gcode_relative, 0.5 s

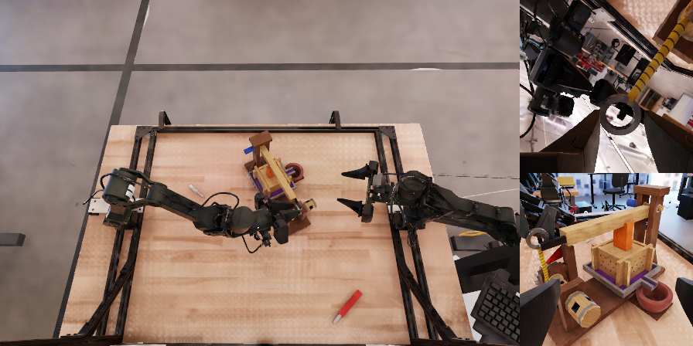R 60 -231 181, 25 95 -21, 97 -25 0, 78. L -7 -82 172, 34 -92 -20, 76 39 -53, 29. Camera -298 5 1043, 43 1 -90, 1 -100 -1

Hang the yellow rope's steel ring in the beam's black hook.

T1 G91 G1 X0.0 Y0.0 Z0.0 A0.0 B0.0 C0.0 S79.2
T2 G91 G1 X2.9 Y-4.6 Z-1.7 A-0.7 B-0.3 C0.0 S14.9
